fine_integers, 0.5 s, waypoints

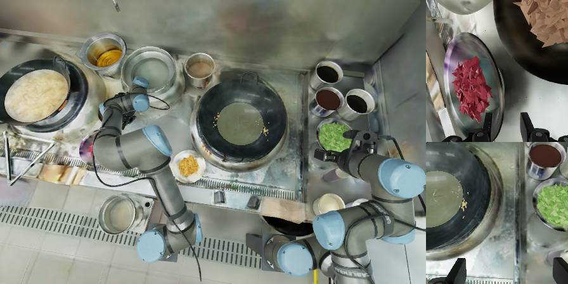R 370 -344 483, 48 0 -88, -1 -100 0, 88. L 560 606 94, -53 51 -68, 49 -47 -73, 32. Camera 109 45 1207, 34 3 -94, 8 -100 0
36990,-34389,48281,30413,-220,7844,8756,56026,60607,9366,-21650,-9175,4025,3181

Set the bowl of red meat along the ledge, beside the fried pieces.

36990,-34390,48282,30412,-221,7844,8760,51652,64738,3891,-21672,-9150,4033,3193
